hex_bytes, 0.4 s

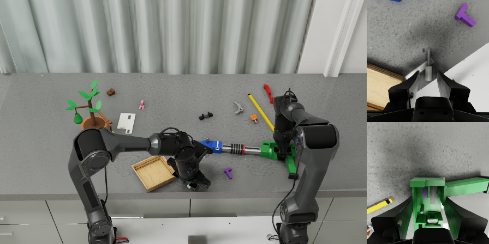R 342 1039 928, 11 99 1, -14 2 -99, 58. L 27 1040 787, 11 98 15, 80 0 -61, 37. Camera 1065, 0 70 71, 100 0 0

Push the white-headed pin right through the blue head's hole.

800800800800800800D257F97FE80F800800800A2C
